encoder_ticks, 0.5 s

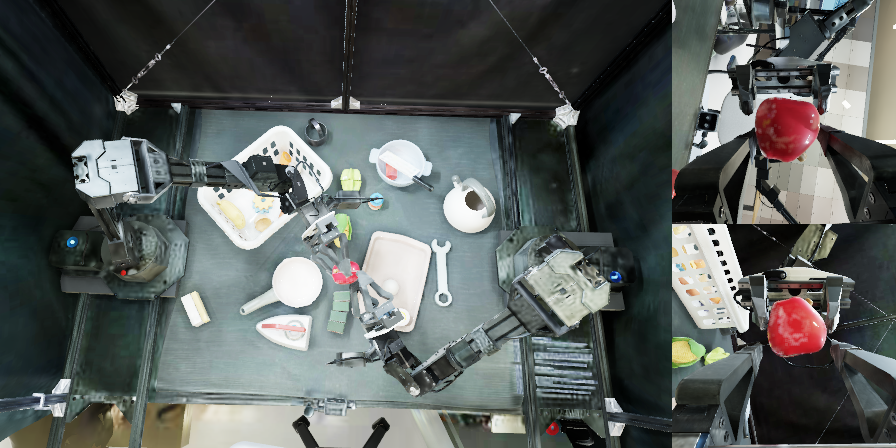R joints 37 28 15 -92 98 53, -73 -28 207, 82 56 11, 0 -20 98, 59. L joints 19 15 23 86 -72 -152, -65 0 213, -80 -58 -14, -2 -21 98, 50. Camera -233 18 1056, 30 0 -95, 3 -100 1
2474,2369,2218,1006,3160,2652,59,2261,2222,2306,3023,1233,320,50

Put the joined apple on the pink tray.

2589,2349,2219,1156,3194,2524,59,2265,2261,2215,3150,1289,415,30
